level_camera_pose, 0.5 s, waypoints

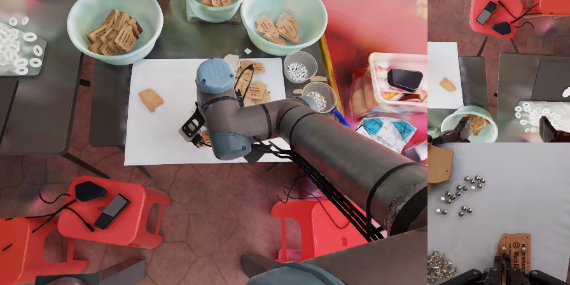R 21 738 287, 0 100 0, 19 0 -98, 6. L -423 350 182, -4 89 45, -100 -1 -6, 87. Camera 768, 4 95 32, 100 -4 0
R505685322500600500519500402006 L394588296496589545400499494087

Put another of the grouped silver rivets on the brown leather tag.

R505685321500600500519500402002
